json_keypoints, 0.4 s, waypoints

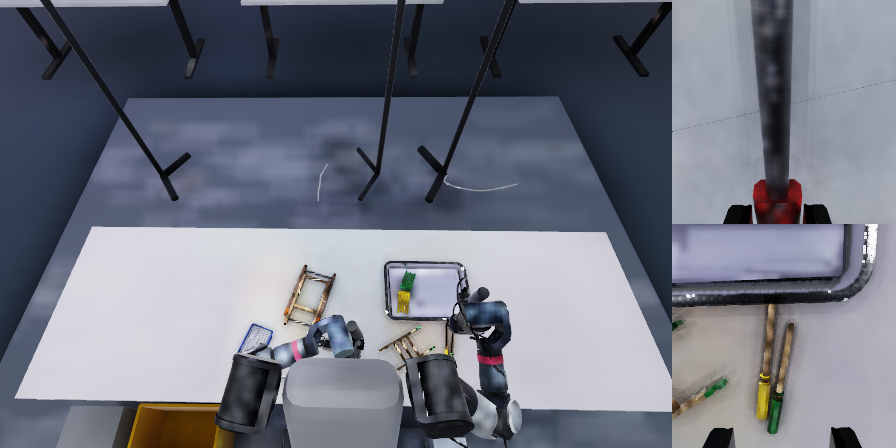R 238 -416 164, 10 -4 -99, -3 -100 4, 45. L 159 -46 42, -7 -25 -97, 96 -28 0, 22. Camera -103 4 1400, 53 2 -85, 2 -100 -1
{"right": {"points": [225.2, -410.6, 283.3, 238.4, -383.3, 162.7, 236.6, -448.6, 165.4]}, "left": {"points": [166.9, -16.1, 158.2, 178.6, -51.6, 42.3, 138.7, -40.0, 42.1]}}

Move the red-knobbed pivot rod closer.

{"left": {"points": [167.6, -16.3, 149.0, 168.9, -48.6, 33.0, 149.7, -42.9, 32.9]}}
